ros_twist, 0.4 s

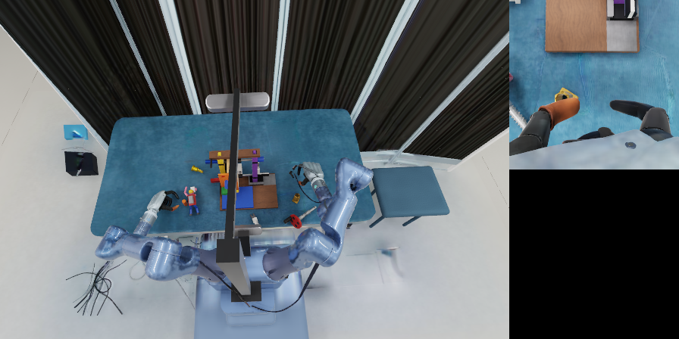R 395 -257 135, 3 47 -88, 100 0 3, 32, tips 2 100 113, -8 128 135, -13 79 74, -29 85 66, -47 88 59. L 341 333 37, 6 -86 -51, 100 7 0, 31, tips -2 101 114, 14 131 135, 23 76 91, 36 82 75, 55 87 71. Camera -157 -29 1265, 47 -2 -88, -5 -100 -1

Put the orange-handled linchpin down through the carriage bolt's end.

right_twist: {linear: {x: 0.000, y: 0.000, z: 0.000}, angular: {x: 0.00, y: 0.00, z: 0.00}}
right_gripper: {position: 0.039}
right_thumb: {thumb_x: 0.000, thumb_y: 0.000, thumb_z: 0.000}
right_index: {index_x: 0.000, index_y: 0.000, index_z: 0.000}
right_middle: {middle_x: 0.000, middle_y: 0.000, middle_z: 0.000}
right_ring: {ring_x: 0.000, ring_y: 0.000, ring_z: 0.000}
right_little: {little_x: 0.000, little_y: 0.000, little_z: 0.000}
left_twist: {linear: {x: 0.015, y: -0.002, z: 0.038}, angular: {x: -0.01, y: 0.00, z: -0.46}}
left_gripper: {position: 0.039}
left_thumb: {thumb_x: 0.000, thumb_y: 0.000, thumb_z: 0.000}
left_index: {index_x: 0.000, index_y: 0.000, index_z: 0.000}
left_middle: {middle_x: 0.000, middle_y: 0.000, middle_z: 0.000}
left_ring: {ring_x: 0.000, ring_y: 0.000, ring_z: 0.000}
left_little: {little_x: 0.000, little_y: 0.000, little_z: 0.000}
